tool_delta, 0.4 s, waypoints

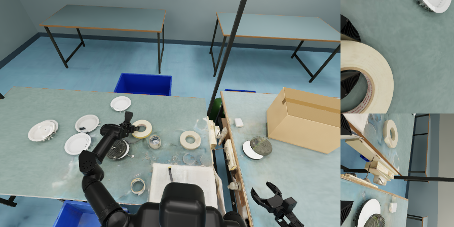R 512 946 298, -30 27 92, 95 -1 31, 94. L -254 1085 772, 16 75 65, 97 -1 -24, 50. Camera 1087, 2 76 65, 100 -3 0

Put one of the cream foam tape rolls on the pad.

L538508450500500500478
